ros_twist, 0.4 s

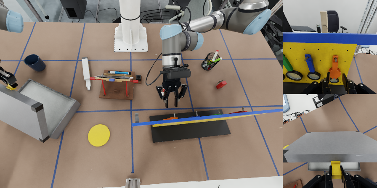R 546 -514 284, 15 -8 -99, -45 -89 0, 25. L 656 177 246, 77 4 -64, 5 -100 0, 40. Camera 849 3 804, -41 7 -91, 6 100 5

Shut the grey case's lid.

right_twist: {linear: {x: -0.005, y: 0.002, z: 0.032}, angular: {x: -0.01, y: 0.00, z: 0.00}}
right_gripper: {position: 0.040}
left_twist: {linear: {x: 0.000, y: 0.000, z: 0.000}, angular: {x: 0.00, y: 0.00, z: 0.00}}
left_gripper: {position: 0.040}
